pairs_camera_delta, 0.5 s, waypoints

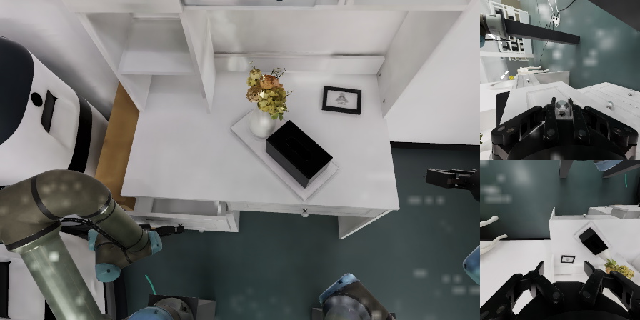R 454 30 646, 6 -11 99, -100 -4 6, 88. L -243 280 1192, 89 0 46, -43 33 84, 29. Camera 1057, -5 -40 -92

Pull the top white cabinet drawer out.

L: position x=-4 y=+61 z=-26 rotation rx=-0.1 ry=+0.1 rz=+0.0 grip=-9
